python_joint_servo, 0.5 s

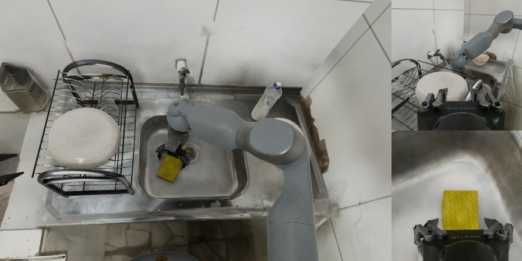R joints 26 83 -103 63 25 25 -57, 484 -37 -92, -23 11 -97, 42 91 0, 94. L joints -11 28 44 -110 -76 13 68, 345 317 321, 45 -81 -37, -87 -48 1, 46. Camera 147 -1 864, 46 -14 -88, -6 -99 12
right.servo_j([0.462, 1.445, -1.803, 1.108, 0.438, 0.430, -0.992])
right.gripper.move(0.094)
left.servo_j([-0.197, 0.482, 0.776, -1.923, -1.324, 0.231, 1.191])
left.gripper.move(0.046)

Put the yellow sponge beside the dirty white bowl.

right.servo_j([0.400, 1.424, -1.722, 1.088, 0.374, 0.409, -1.035])
right.gripper.move(0.042)
left.gripper.move(0.048)
